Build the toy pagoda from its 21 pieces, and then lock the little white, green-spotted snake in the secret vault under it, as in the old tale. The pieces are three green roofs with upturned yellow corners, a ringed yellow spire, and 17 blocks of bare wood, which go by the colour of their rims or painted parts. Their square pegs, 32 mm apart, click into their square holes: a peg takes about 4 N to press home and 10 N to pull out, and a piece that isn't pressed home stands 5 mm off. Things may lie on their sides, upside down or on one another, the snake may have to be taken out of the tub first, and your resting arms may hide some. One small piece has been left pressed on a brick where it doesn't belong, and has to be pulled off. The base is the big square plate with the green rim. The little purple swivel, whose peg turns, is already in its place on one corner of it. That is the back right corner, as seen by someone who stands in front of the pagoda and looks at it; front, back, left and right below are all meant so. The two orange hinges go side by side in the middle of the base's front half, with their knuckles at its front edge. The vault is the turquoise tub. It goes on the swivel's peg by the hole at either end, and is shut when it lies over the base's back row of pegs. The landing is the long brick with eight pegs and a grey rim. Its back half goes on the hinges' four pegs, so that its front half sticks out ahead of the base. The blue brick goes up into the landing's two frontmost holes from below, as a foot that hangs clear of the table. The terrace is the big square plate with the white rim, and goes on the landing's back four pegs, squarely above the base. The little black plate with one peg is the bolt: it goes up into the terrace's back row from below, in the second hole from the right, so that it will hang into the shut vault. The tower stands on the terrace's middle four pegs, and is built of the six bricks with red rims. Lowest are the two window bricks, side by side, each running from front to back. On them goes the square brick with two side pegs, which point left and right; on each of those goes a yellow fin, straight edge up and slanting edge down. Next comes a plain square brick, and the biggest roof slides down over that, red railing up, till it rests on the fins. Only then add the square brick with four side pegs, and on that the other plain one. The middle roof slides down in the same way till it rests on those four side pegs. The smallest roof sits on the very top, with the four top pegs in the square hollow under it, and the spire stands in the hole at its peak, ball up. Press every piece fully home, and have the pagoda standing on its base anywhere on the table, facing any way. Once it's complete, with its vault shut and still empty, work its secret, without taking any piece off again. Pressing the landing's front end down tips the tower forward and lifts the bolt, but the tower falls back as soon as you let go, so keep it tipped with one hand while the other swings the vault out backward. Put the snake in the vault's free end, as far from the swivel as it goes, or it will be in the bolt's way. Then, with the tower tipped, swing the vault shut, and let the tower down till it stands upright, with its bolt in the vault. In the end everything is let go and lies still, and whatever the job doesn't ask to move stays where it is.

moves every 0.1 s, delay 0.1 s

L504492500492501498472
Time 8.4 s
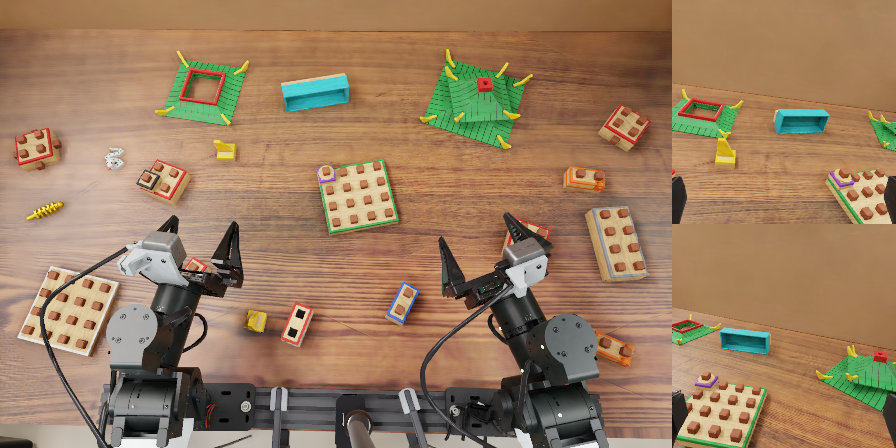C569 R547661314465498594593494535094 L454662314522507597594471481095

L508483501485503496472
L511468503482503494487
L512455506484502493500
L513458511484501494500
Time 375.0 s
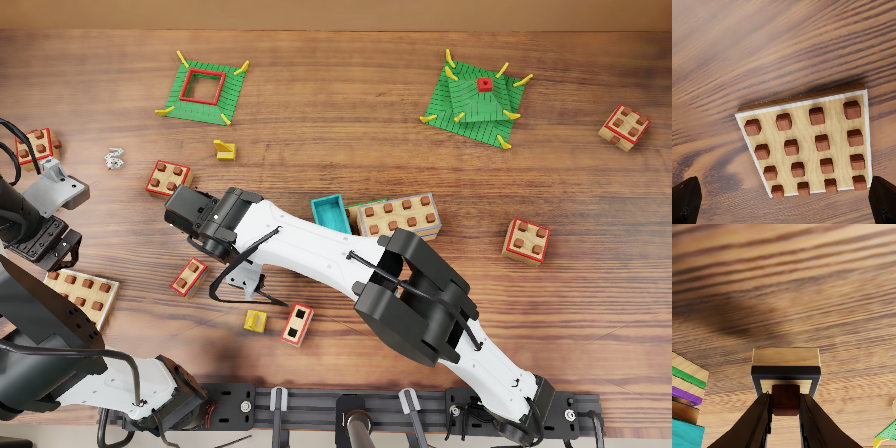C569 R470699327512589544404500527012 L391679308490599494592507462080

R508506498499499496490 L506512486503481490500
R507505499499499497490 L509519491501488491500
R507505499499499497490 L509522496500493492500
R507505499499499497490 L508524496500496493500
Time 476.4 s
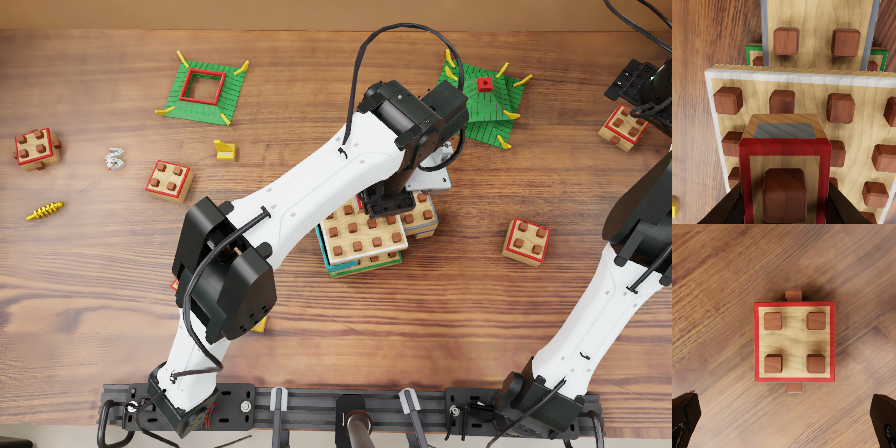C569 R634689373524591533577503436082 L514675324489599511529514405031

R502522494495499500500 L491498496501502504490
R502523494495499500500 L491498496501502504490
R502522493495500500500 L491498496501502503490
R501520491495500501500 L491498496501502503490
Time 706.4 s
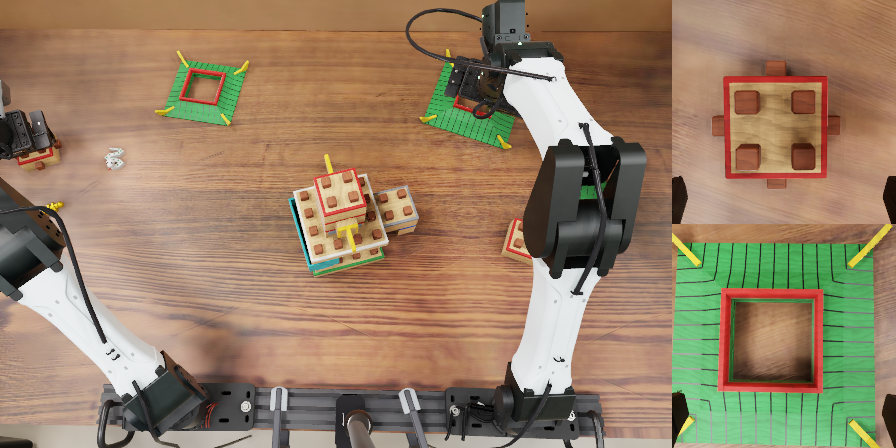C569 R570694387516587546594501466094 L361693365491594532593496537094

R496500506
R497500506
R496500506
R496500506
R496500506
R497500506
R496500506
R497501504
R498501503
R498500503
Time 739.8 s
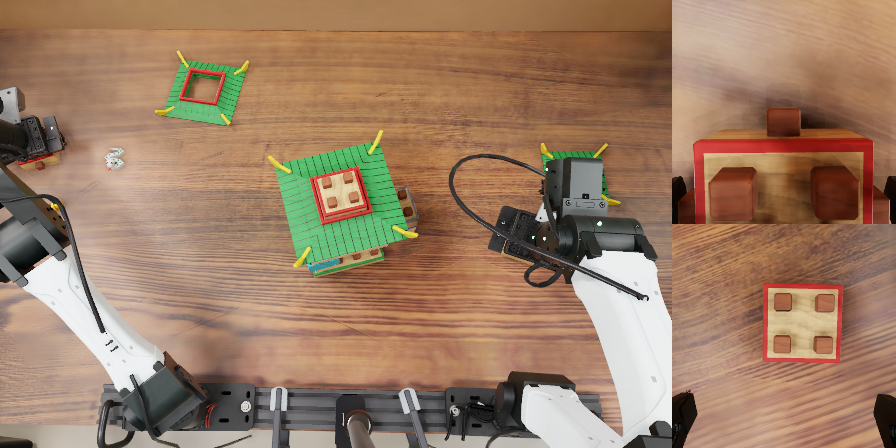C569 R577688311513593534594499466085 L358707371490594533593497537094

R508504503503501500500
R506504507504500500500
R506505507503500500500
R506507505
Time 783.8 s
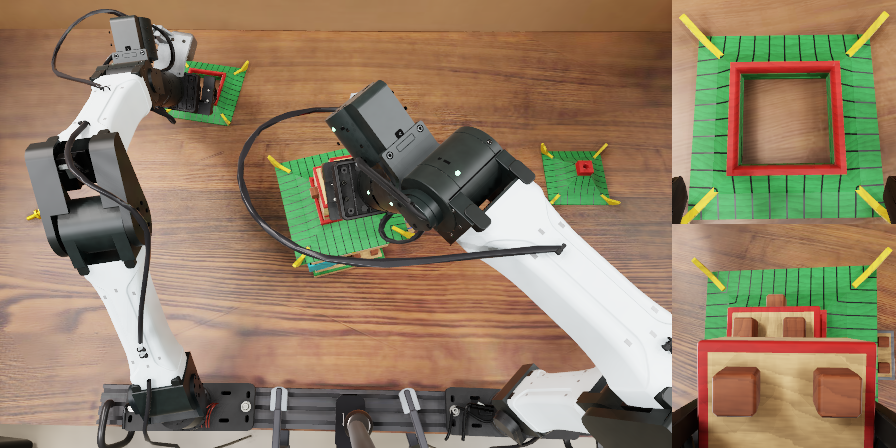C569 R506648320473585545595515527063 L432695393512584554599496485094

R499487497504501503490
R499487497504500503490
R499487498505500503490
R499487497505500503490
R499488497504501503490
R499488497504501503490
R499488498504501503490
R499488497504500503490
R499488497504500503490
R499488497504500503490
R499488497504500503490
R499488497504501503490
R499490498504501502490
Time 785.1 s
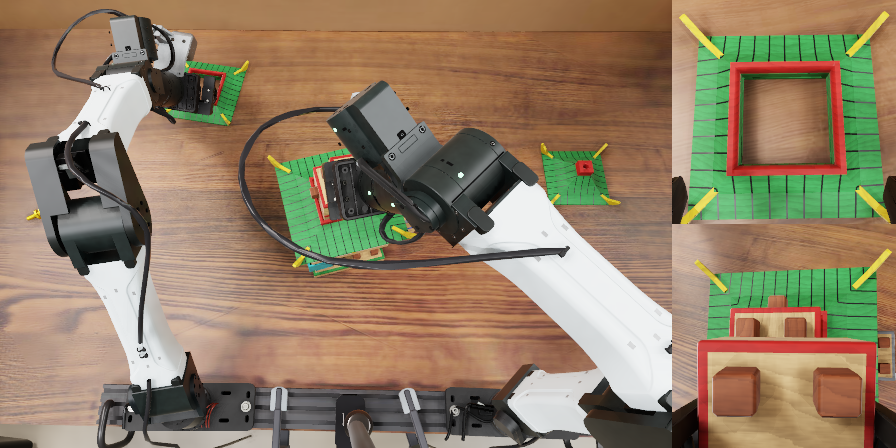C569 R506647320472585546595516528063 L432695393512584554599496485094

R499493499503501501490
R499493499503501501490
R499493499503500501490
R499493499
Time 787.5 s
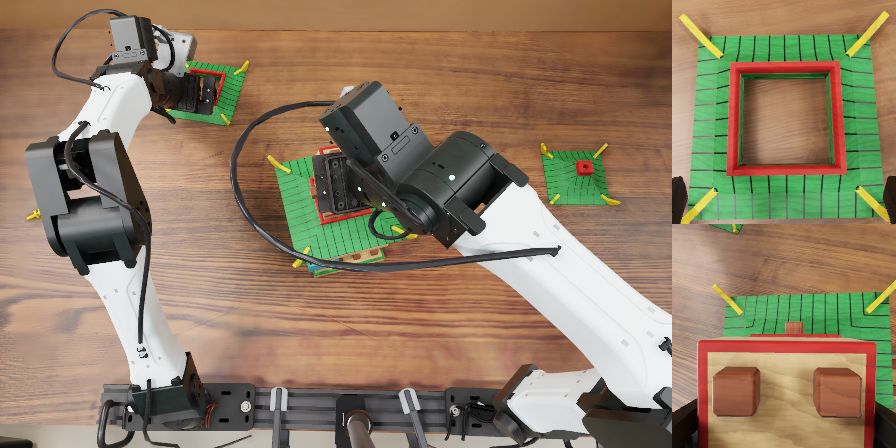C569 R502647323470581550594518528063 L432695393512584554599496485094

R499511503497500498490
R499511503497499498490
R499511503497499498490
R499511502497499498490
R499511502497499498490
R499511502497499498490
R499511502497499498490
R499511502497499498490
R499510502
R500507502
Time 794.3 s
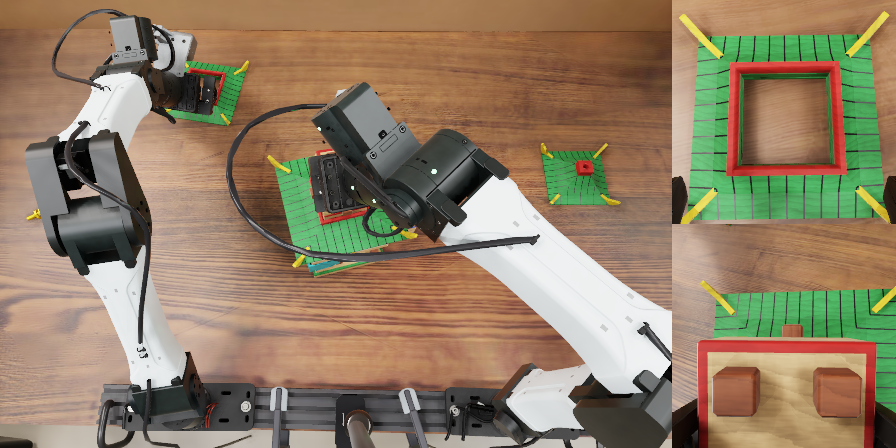C569 R501651325471583548595517528063 L433695393512584554599496485094

R498493501
R498493501
R498493501
R498493501
R498493501
R498494501
R498494501
R498494501
R498494501
R498494501
R497498501499499498490
R497503501497499494490
R498504500495499492490
R499509499494499490490
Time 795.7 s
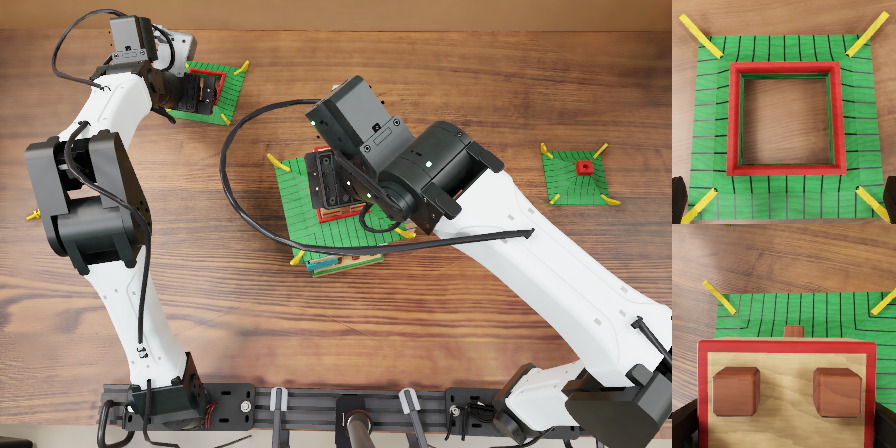C569 R500649326472583548595516528063 L433695393512584554599496485094

R505519497491500486490
R507522498491501484490
R507521499492501485490
R508519499493501486490
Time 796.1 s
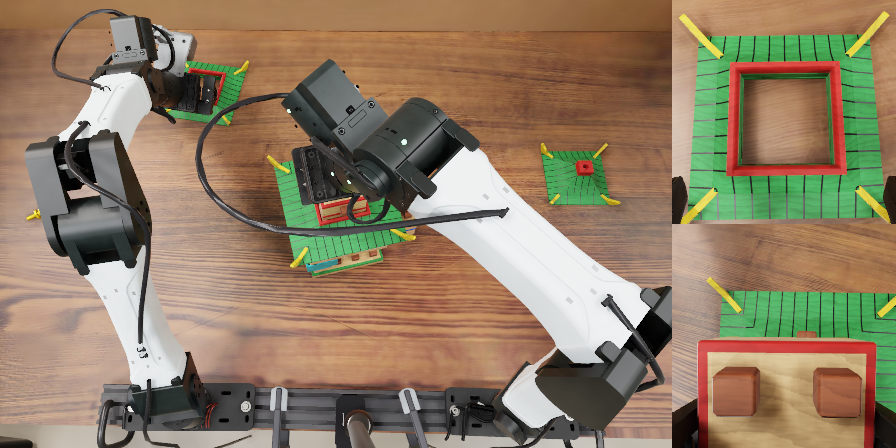C569 R498649325478588542595510528063 L433695393512584554599496485094

R509518499494501487490
R510519498494501488490
R510520497494501490490
R511520497494501491490
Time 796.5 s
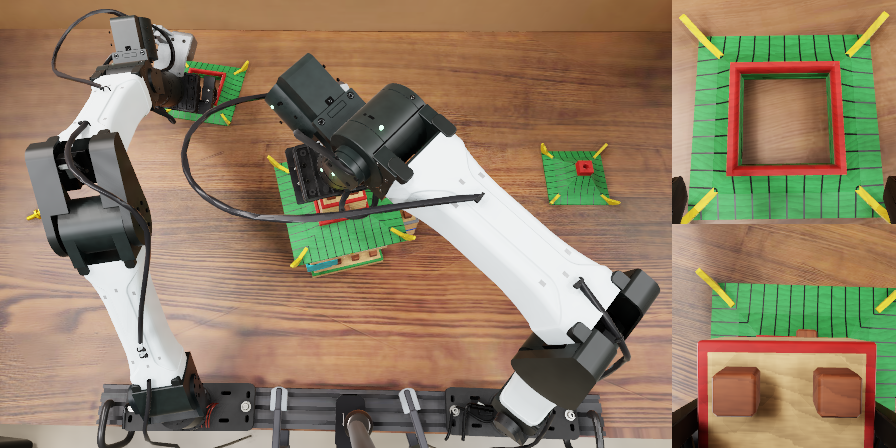C569 R498651326484591539596505528063 L433695393512584554599496485094

R511525495493500490490
R512530493491500489490
R512530493492500489490
R512535492490500488490
R513539491489500487490
R513543490487500486490
R513543490487500486490
R513545490487500486490
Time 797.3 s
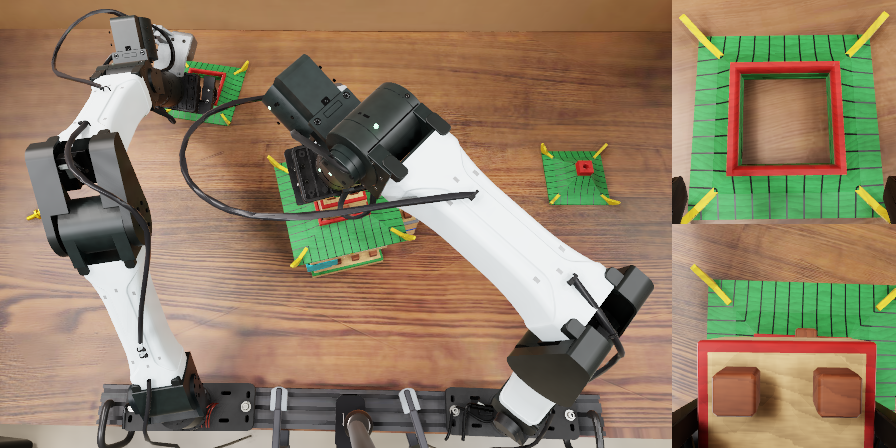C569 R498651325485591538596504528063 L433695393512584554599496485094

R513548489486500485490
R514551488485500485490
R514554487484500484490
R515555487483500484490
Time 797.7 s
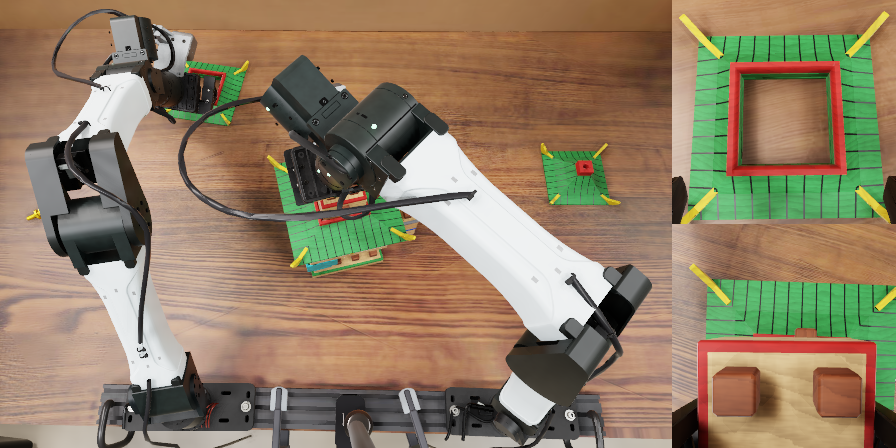C569 R498651325486591538596503528063 L433695393512584554599496485094

R515555488483500484490
R514555488484500484490
R514554488484500484490
R514555488484500484490
R514555488484500484490
R514555488483500484490
R515555488483500484490
R514554488484500485490
R514554488484500485490
R515555487483500485490
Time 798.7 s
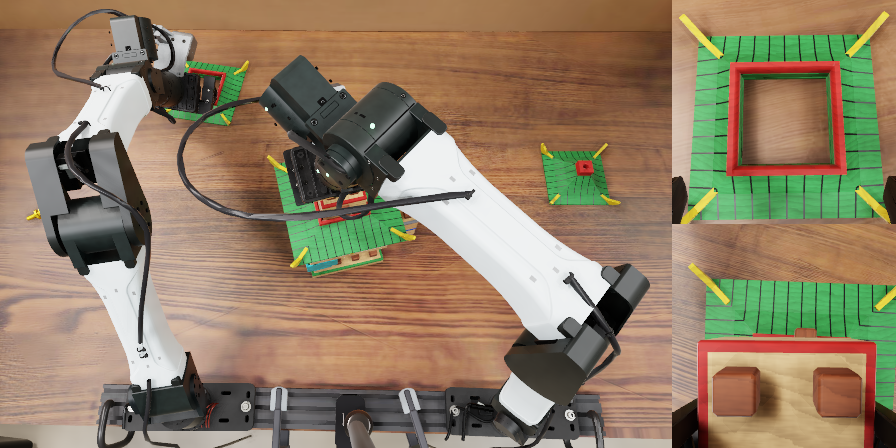C569 R498651325487591538596502528063 L433695393512584554599496485094

R512545489486500487490
R510534491489500490490
R507524494492500492490
R505514495494500495490
R502504497497500497490
R501494499500500500490
R506497497499501498490
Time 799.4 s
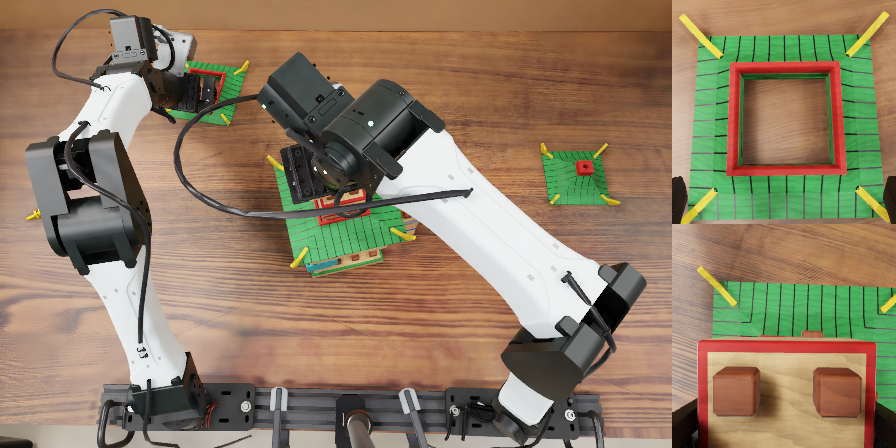C569 R497650326484591539596504529063 L433695393512584554599496485094

R513506495497502495490
R514511494496502494490
R516512493497503493490
R519513492497503492490
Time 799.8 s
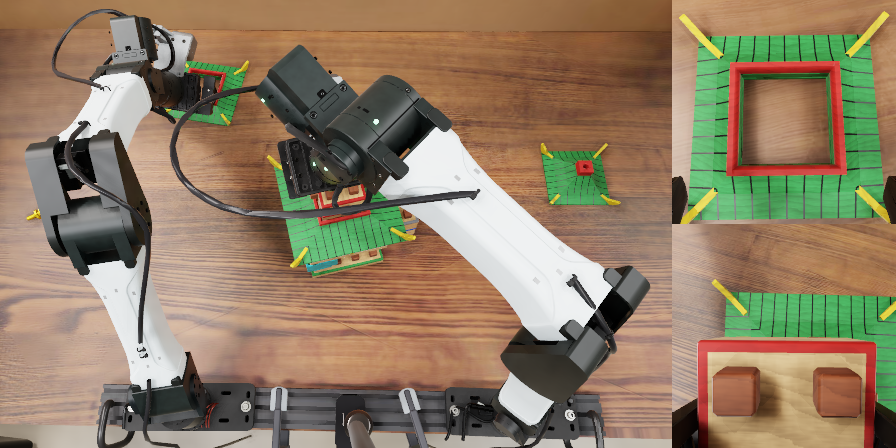C569 R496647326483590540596506528063 L433695393512584554599496485094

R519513492497503492490
R519514492496502492490
R518515492496502493490
R518515492496501493490
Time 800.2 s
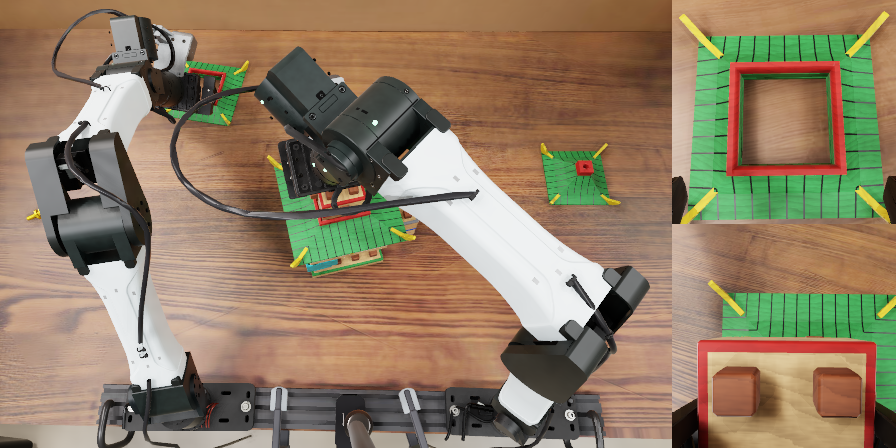C569 R496648326484590541596505526063 L433695393512584554599496485094

R517514492497501493490
R516511493497501493490
R516510494497501494490
R515510494497501494490
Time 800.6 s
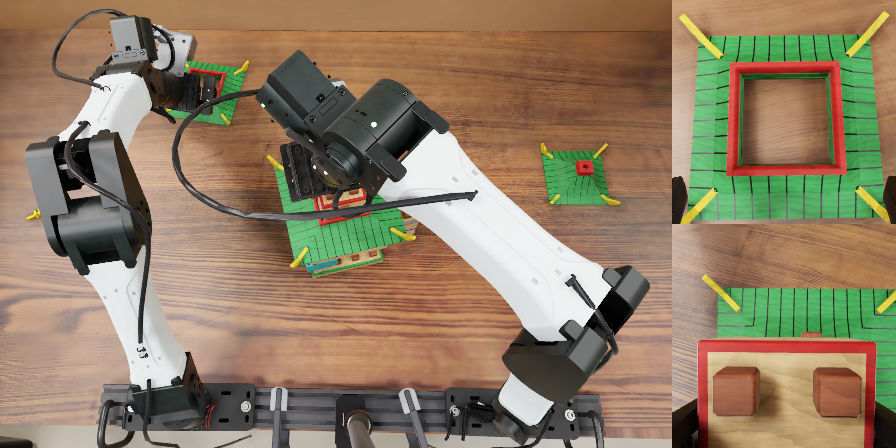C569 R497649326485590540596505526063 L433695393512584554599496485094

R515510494497501494490
R515510494497501494490
R515510494497501494490
R515510494497501494490
R514509495498501494490
R510505497499501496490
R507503499
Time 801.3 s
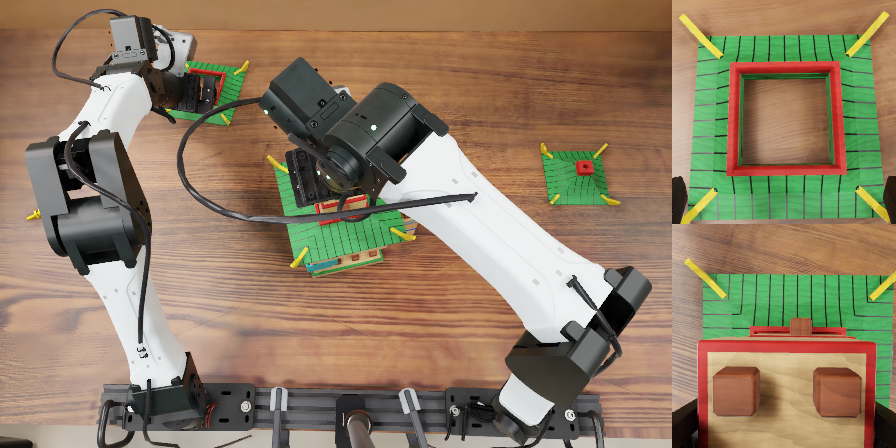C569 R499651324488592538597502525063 L433695393512584554599496485094

R505502499
R505502499
R504502499
R504502499
R504502499
R504502499
R504502499
R504502499
R504502499
R503502500
R503502500
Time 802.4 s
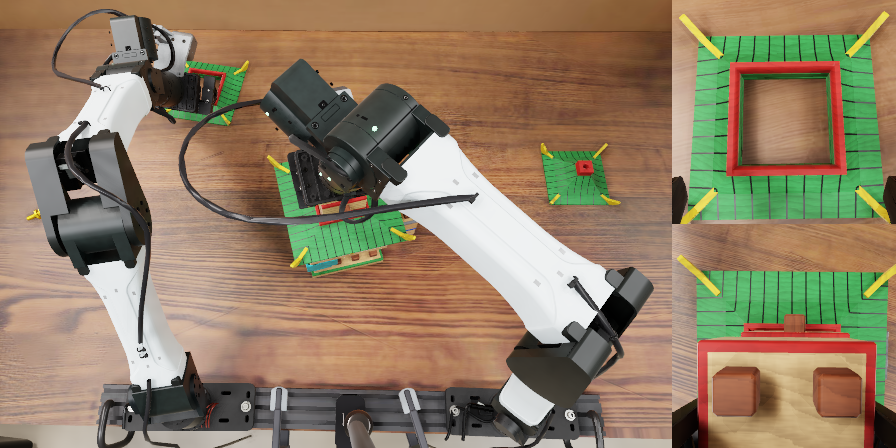C569 R500651324489592538597501525063 L433695393512584554599496485094

R502501500
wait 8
R501501501
R501501502
R501501502
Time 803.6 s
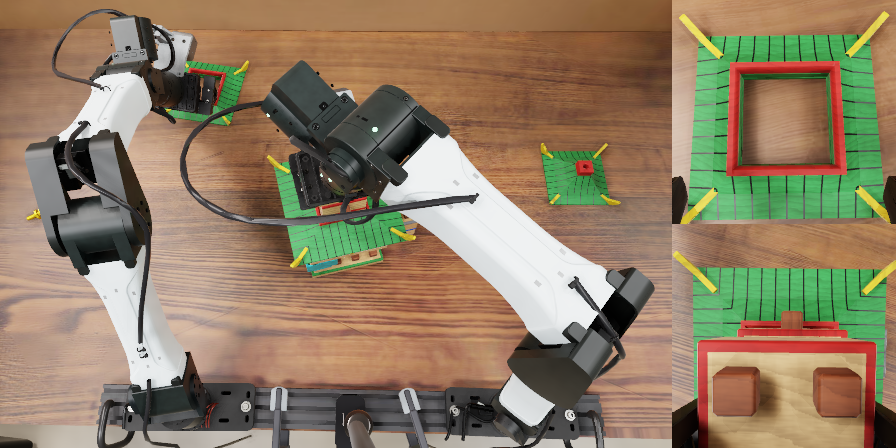C569 R501651323490592538597500525063 L433695393512584554599496485094

R502501503
R502501503
R501500503
R501500504
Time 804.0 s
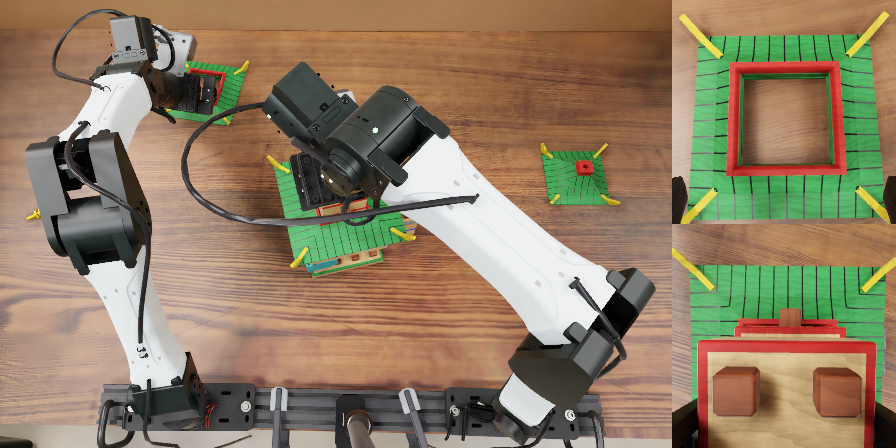C569 R501652323490592537597500525063 L433695393512584554599496485094

R500500504
R500500503
R500500503
R500500503
R500500503
R500500503
R500500503
R499500502
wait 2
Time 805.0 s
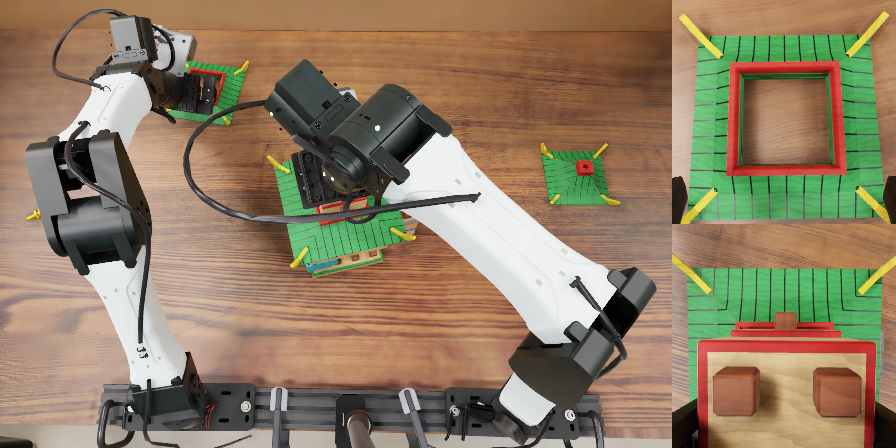C569 R501651324490592538597500525063 L433695393512584554599496485094

hold
R499500501
hold
R499500502
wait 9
R498501501
R498502501
R499504501
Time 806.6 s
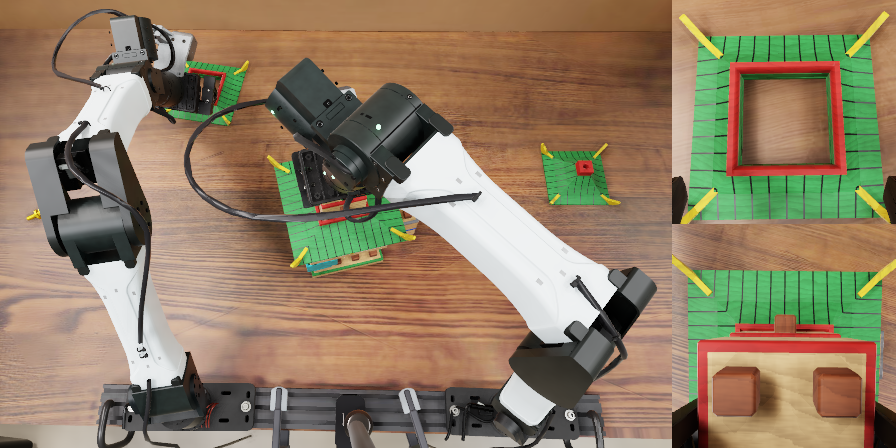C569 R501651324490592538597500525063 L433695393512584554599496485094

R500505500499500498490
R501506499
R501506499
R501506499
R501506499
R501506499
R501506499
R501505499
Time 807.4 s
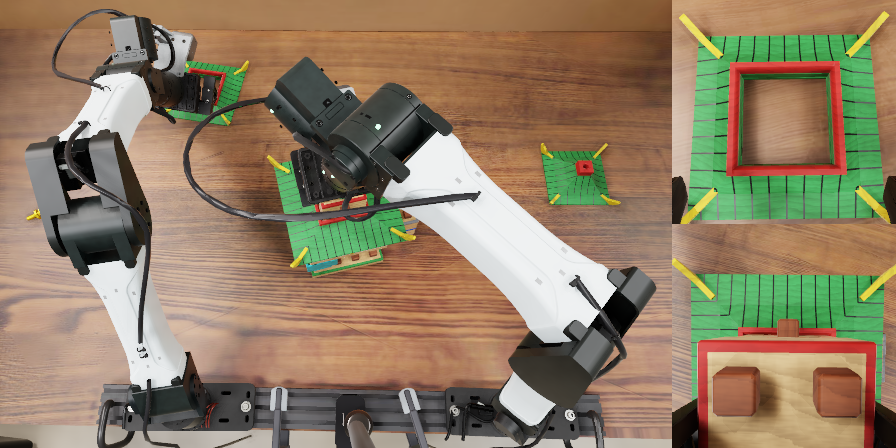C569 R501652325490592538597501525063 L433695393512584554599496485094

R500504499
R500503500
hold
hold
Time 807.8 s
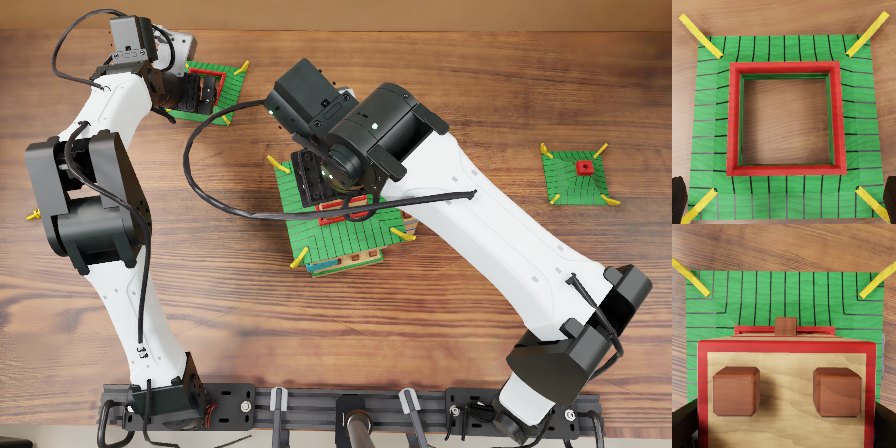C569 R501652325491592537597500525063 L433695393512584554599496485094

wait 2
R500506498498500498490
R500512497496499497490
R500517495494499496490
R500524493492499495490
R501531492490499494490
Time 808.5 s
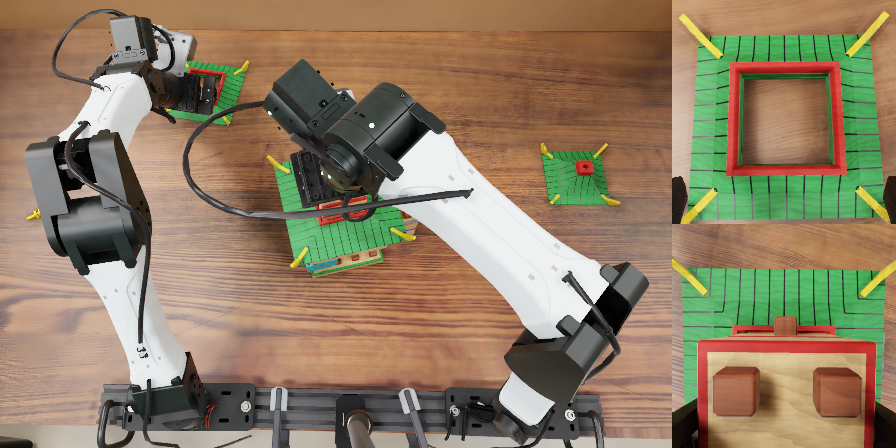C569 R501653325492593537597499525063 L433695393512584554599496485094

R501538491489499493490
R502541491489499492490
R503547489487499491490
R503552488486499490490
R503555487485499489490
R504559486484499488490
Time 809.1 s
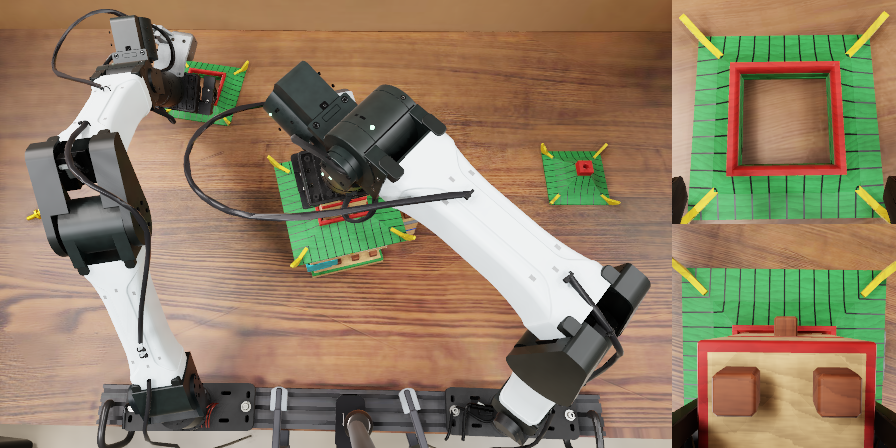C569 R501654325491592537597499525063 L433695393512584554599496485094

R504563485482499487490
R505565484481498487490
R506564483482498487490
R506563483482498487490
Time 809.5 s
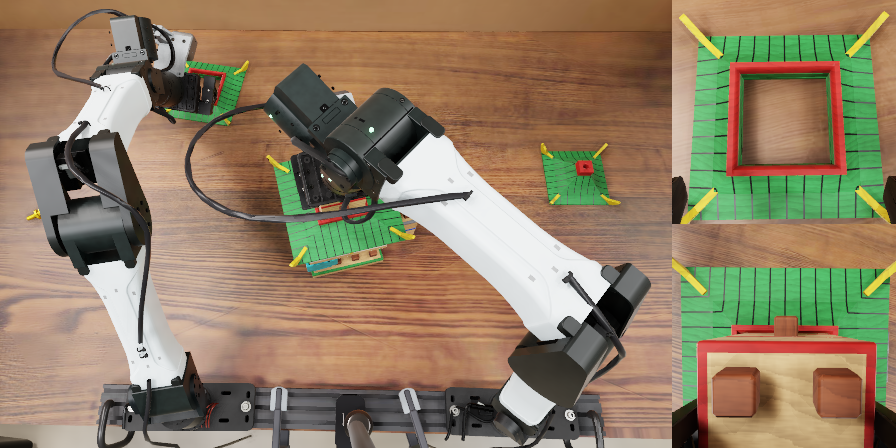C569 R501654325491592537597500525063 L433695393512584554599496485094

R507565483481498486490
R506566483481498486490
R506567483481498486490
R500500500500500500490
hold
R500507500
R499507499
R499507499
R499507499
R499507499
R499507499
R499507499
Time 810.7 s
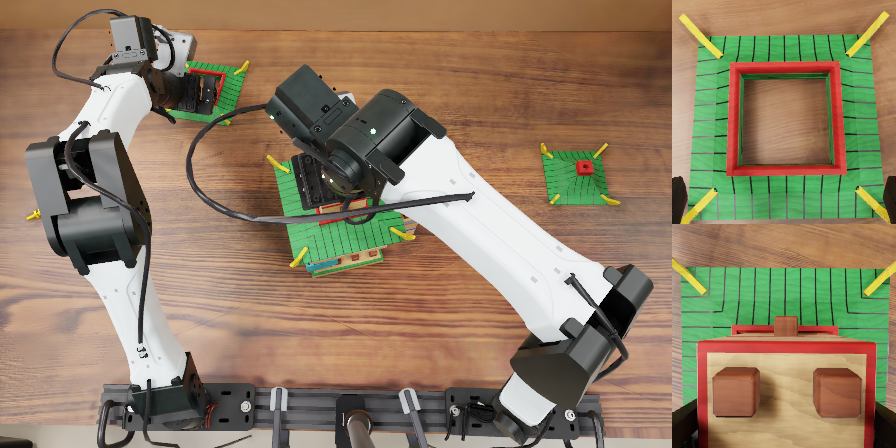C569 R501654325490592537597500525063 L433695393512584554599496485094

R499507499
R499507499
R499507499
R500507499498500499517 L502506507
R499507499498500499517 L503512514501499501500
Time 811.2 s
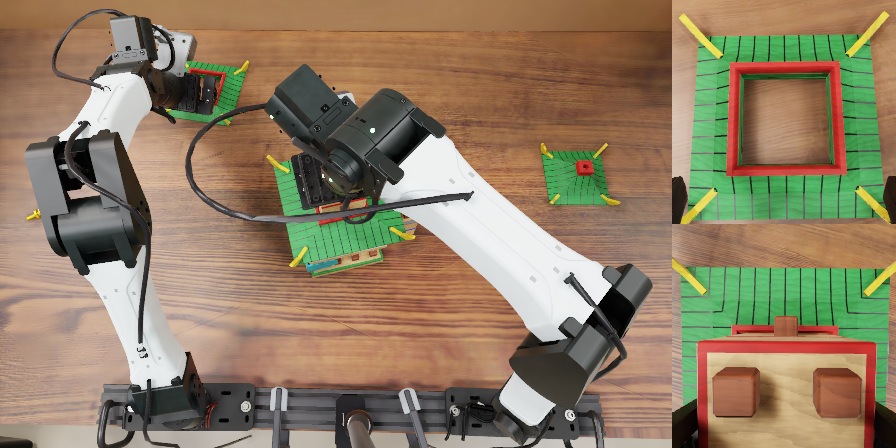C569 R501654325491592537597500525064 L433695393512584554599496485094

R501501493498499500515 L504520521
R504490486 L505524523
R507478476 L503522520
R508469470502500504500 L500517518
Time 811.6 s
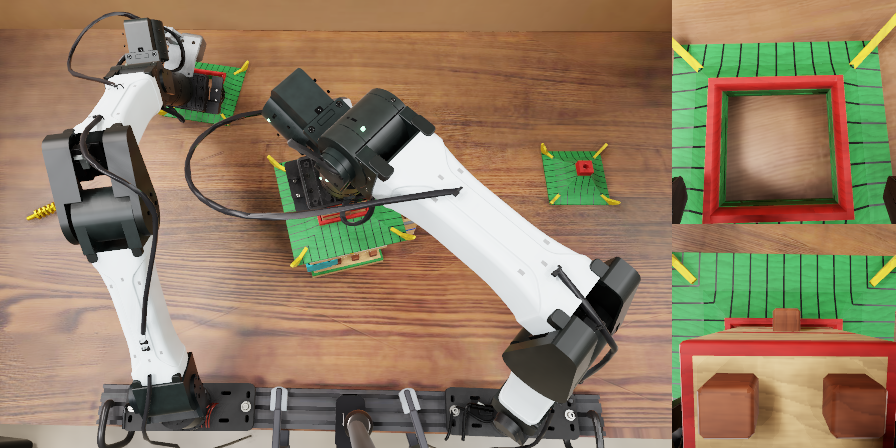C569 R502657323494594533597497525079 L435702398512584553599495484094

R511457467504500507500 L498511515502498501500
R515449470506502509500 L499509513
R513454479506503509500 L500508509
R514463501507503510500 L500507506
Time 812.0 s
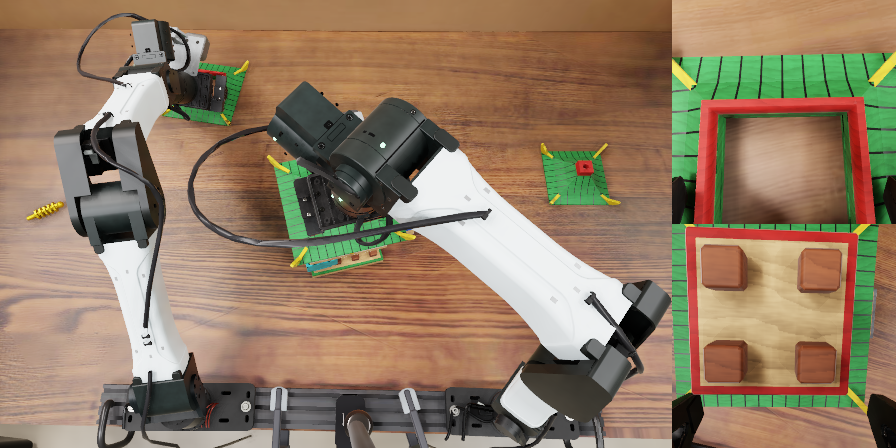C569 R506650314494595531597497526079 L435705402511583555599497485094

R518472518507504510500 L500507503
R523475529507504510500 L500507502
R518476521506502509500 L500507502
R519474519507499508500 L500507502
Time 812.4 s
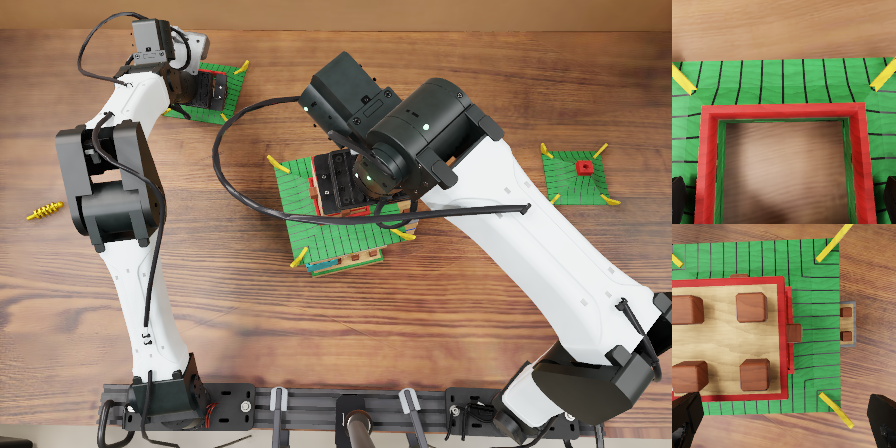C569 R511646320491593534598502520079 L435705403511583555599497485094

R521473522508499508500 L500507502
R526472528510500509500 L500507501
R519474518509499508500 L500506500
R520477515508499507500 L501506499
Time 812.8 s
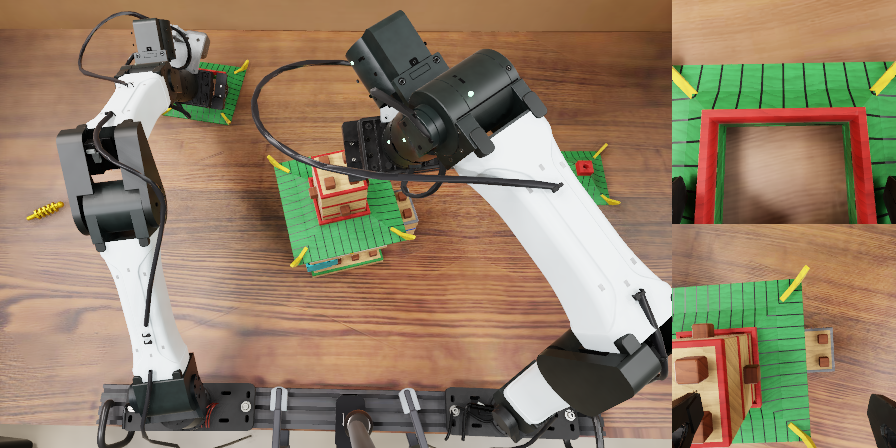C569 R518644329489592538598505517079 L435705404511582556599496485094

R524480517508499506500 L501506499
R531481523509500506500 L501506499
R523483513507499504500 L501506499
R522493509505498503467 L500506498
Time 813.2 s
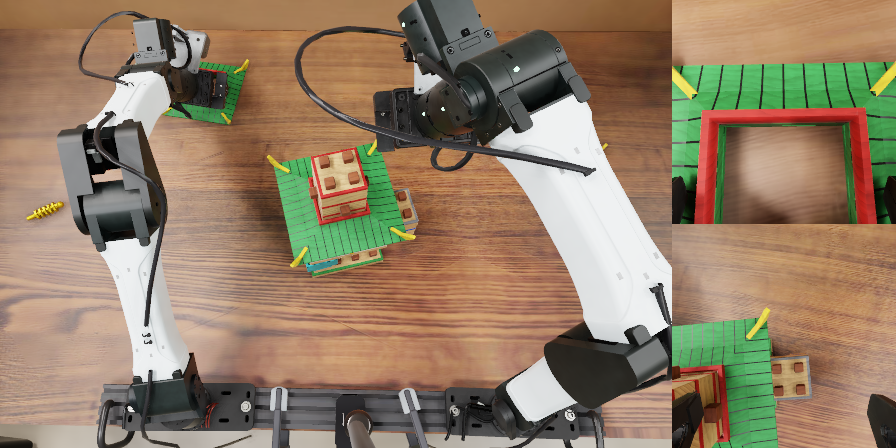C569 R527642338487589543599508515079 L435705404511582556599496486094

R523500511505498502467 L500506498
R531505515504499502484 L500506498
R522500507504499501500 L500506498
R522500505504498501500 L500506498
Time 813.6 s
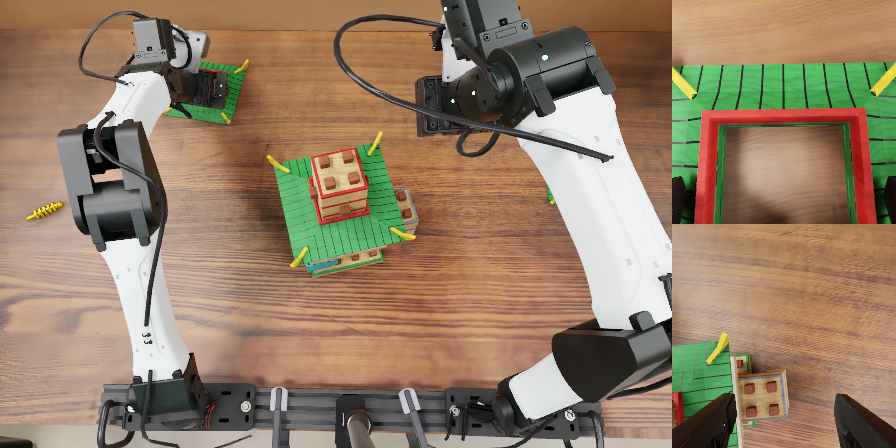C569 R536645344487588545599508513047 L435705404511582556599496486094

R524503507504498502500 L500506498
R533507510504500502500 L500506498
R523501504504499501500 L500506498
R522501502504498501500 L500506498
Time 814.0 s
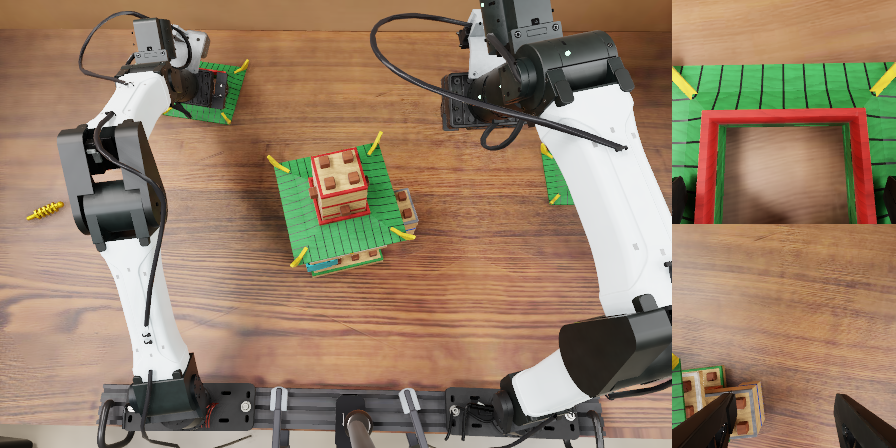C569 R545650349488588545599507511047 L435705404511582556599496486094

R525501504505498501500 L500506498
R534506505505500501500 L501506498
R524501501505499501500 L500506498
R523500499505498501500 L500506498
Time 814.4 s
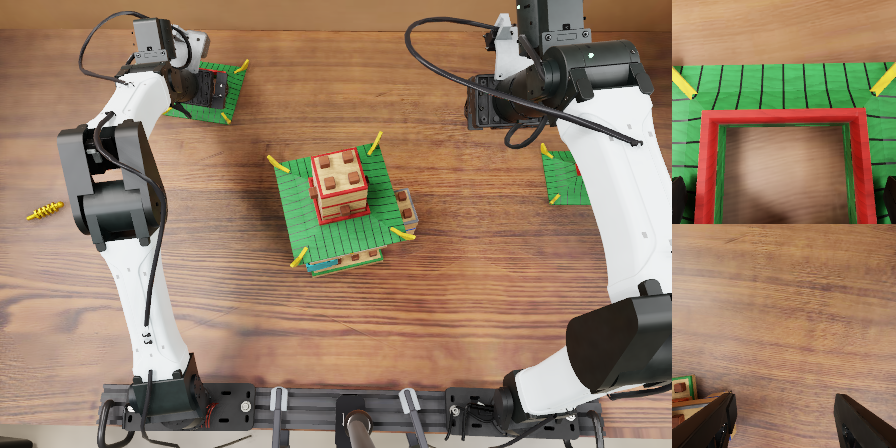C569 R555656353489588546599507510047 L435705404511582556599496486094

R526500500506498501500 L500506498
R534504500505500501500 L501506498
R523500497505499501500 L500506498
R522500496505498501500 L500506498
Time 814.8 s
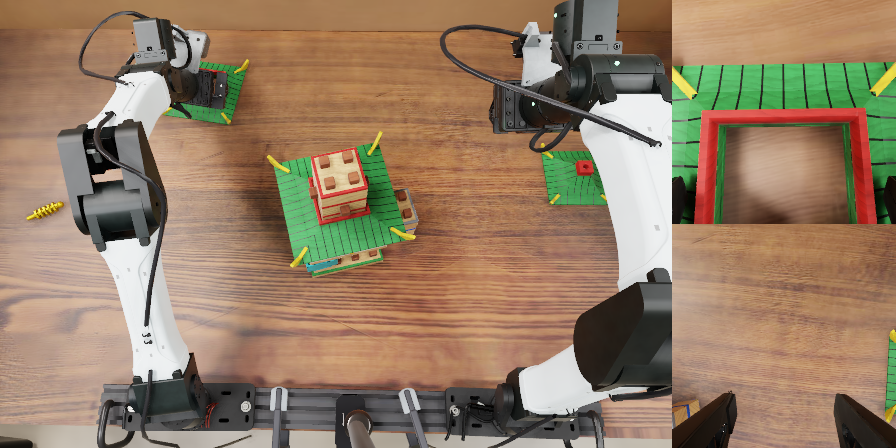C569 R566661354490588547599507508047 L435705404511582556599496486094

R525501496506498500500 L500506498
R534504496506499500500 L500506498
R522499495506499500500 L500506498
R521499494506498500500 L501506498
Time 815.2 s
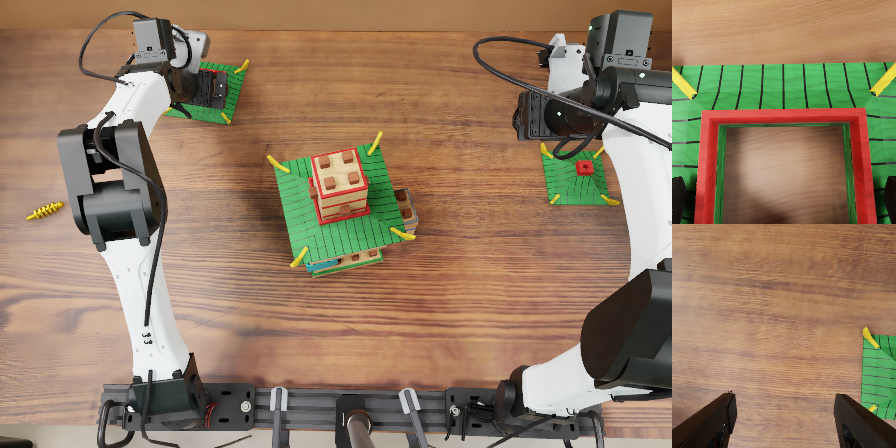C569 R576666354492587549600506506047 L435705404511582556599496486094

R524500493507498500500 L500506498
R533504491507500499500 L500506498
R522499492506499499500 L501506498
R520498490506498499500 L500506498
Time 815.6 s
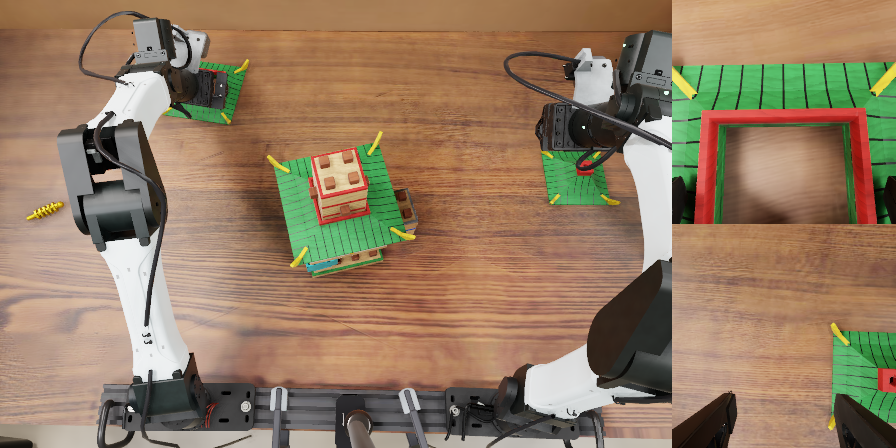C569 R587671353493586551600505504047 L435705404511582556599496486094

R524499490507498499500 L500506498
R532504487506500499500 L500506498
R521499489506499499500 L500506498
R518499488506498499500 L500506498
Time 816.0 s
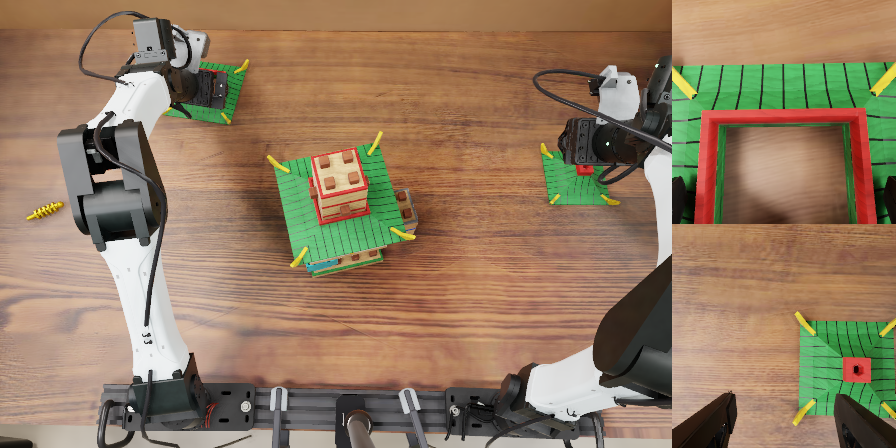C569 R597676350495585552600504502047 L435705404511582556599496486094

R521501487507498498500 L500506498
R529504483507499498500 L501506498
R519498487506499498500 L501506498
R515500488507498498500 L500506498
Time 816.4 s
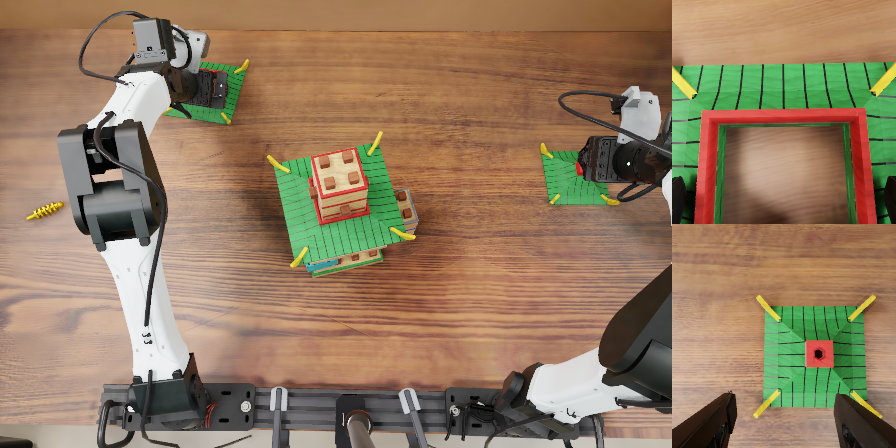C569 R606681346497584554600503500047 L435705404511582556599496486094

R512502491507498498500 L500506498
R514505488506499498500 L500506498
R511503490505499498500 L500506498
R505499493505498499500 L500506498
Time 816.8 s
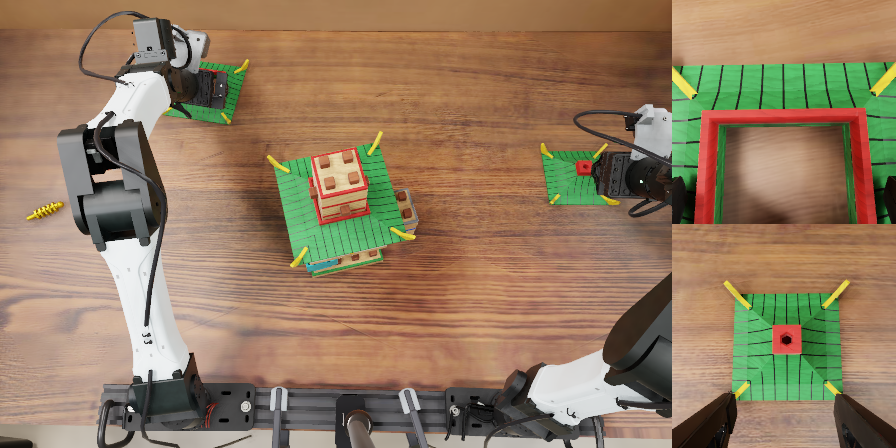C569 R613685343500582557600501499047 L435705404511582556599496486094

R500500498504498499500 L500506498
R497502501504498500500 L501506498
R495504502503498500500 L501506498
R494507501 L500506498
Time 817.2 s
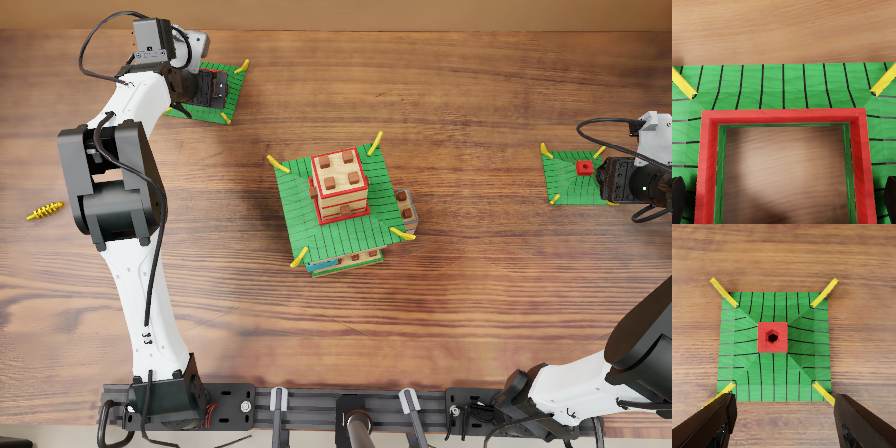C569 R615686343501581559600499500047 L435705404511582556599496486094

R494508501 L500506498
R493508501 L500506498
R493508501 L501506498
R494506501 L500506498
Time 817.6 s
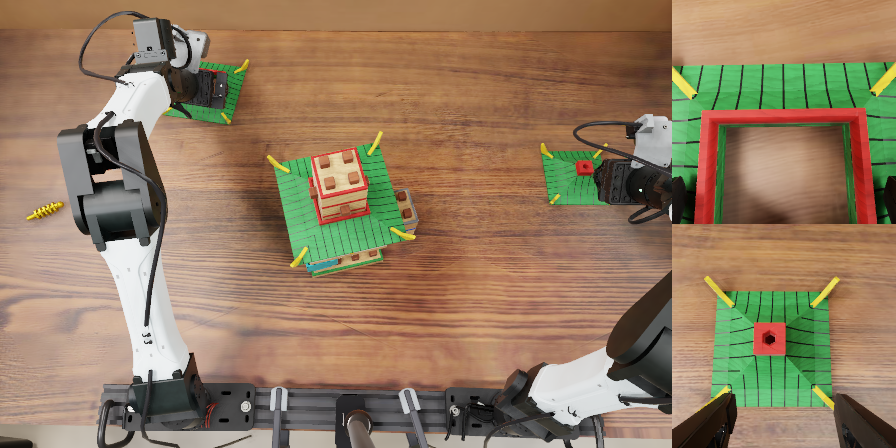C569 R615689344501581559600499500047 L435705404511582556599496486094

R494503500 L500506498
R494501499 L500506498
R494499499 L500506498
R494499499 L500506498
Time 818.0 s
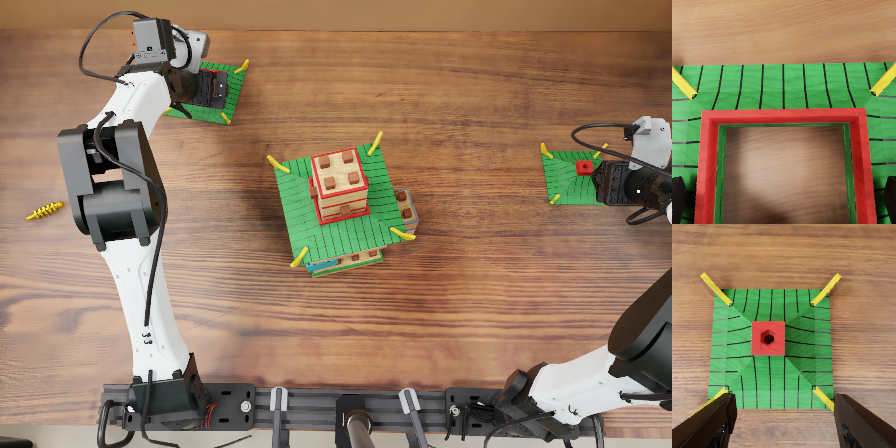C569 R615690344501581559600499500047 L435705404511582556599496486094

R494499499 L500506498
R494499499 L501506498
R494499499 L500506498
R494499499 L500506498
R494499499 L500506498
R494497500 L501506498
R496495501 L500506498
R497494502 L500506498
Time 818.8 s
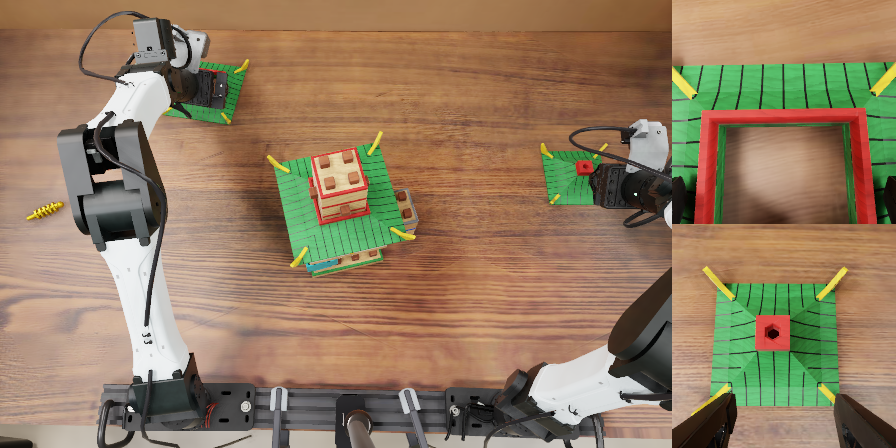C569 R615692343500581558600500500047 L435705404511582556599496486094

R497494502 L500506498
R497494502 L500506498
R497494502 L501506498
R497494502 L500506498
R497494501 L500506498
R498494501 L500506498
R500495501 L501506498
R500496500 L500506498
